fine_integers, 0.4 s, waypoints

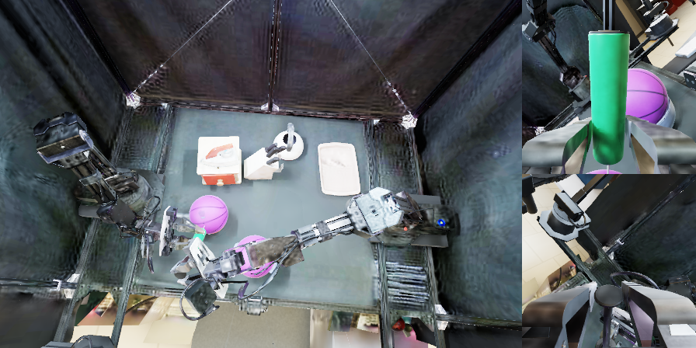R -267 187 311, -24 86 -44, 64 48 59, 25. L -153 179 177, -12 -99 -8, -76 14 -64, 24. Camera -296 0 1042, 39 1 -92, 8 -100 2
-26718,18699,31084,-6460,-21829,-11997,2489,-15258,17890,17747,7080,-17865,15637,2430

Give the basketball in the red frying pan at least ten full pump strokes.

-27620,18738,32024,-6701,-21925,-11824,0,-15000,18043,17365,7116,-18055,15614,0
